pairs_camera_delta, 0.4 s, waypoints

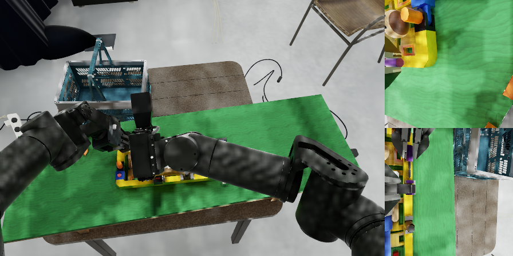R -101 48 800, 0 -3 100, 99 -13 0, 16. L -175 48 861, 49 34 80, -10 -89 44, 12. Camera 937, 0 -55 -84

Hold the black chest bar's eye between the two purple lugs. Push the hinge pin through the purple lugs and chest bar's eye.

R: position x=-1 y=+5 z=+5 rotation rx=-0.2 ry=+0.0 rz=+0.1 grip=-16 | L: position x=+0 y=+0 z=+0 grip=-12
